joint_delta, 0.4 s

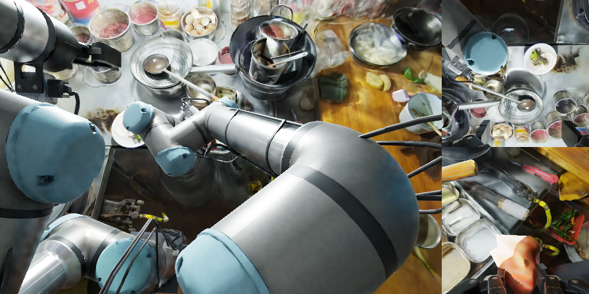R joints 128 -70 116 -127 -116 -89, 366 87 220, 15 -44 -88, -79 -59 16, 41. L joints 72 -126 112 -103 -82 -15, 373 281 600, 46 0 -89, 1 100 1, 87. Camera 48 16 988, 38 2 -93, 3 -100 -1

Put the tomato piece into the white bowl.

R625670273568501512499
